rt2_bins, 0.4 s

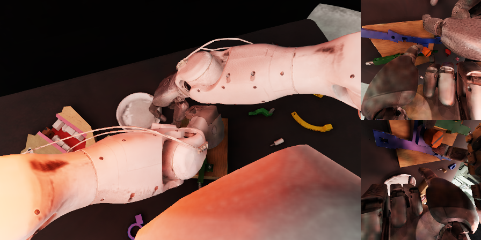R 463 -14 66, -30 6 -95, -88 -39 26, 25, tips -52 -76 196, -49 -108 197, -28 -77 96, -8 -81 89, 9 -88 81. L 409 -80 89, 54 0 -84, 30 -94 19, 28, tips -53 74 195, -51 111 195, -29 79 95, -10 81 92, 9 87 82. Camera 186 62 801, 34 -14 -93, -37 -93 0

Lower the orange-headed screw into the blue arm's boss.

0 128 128 128 128 128 128 180 128 128 128 128 128 128 128 128 128 128 128 128 128 128 128 124 128 133 127 128 128 172 128 127 128 128 128 128 128 128 128 128 128 128 128 128 128
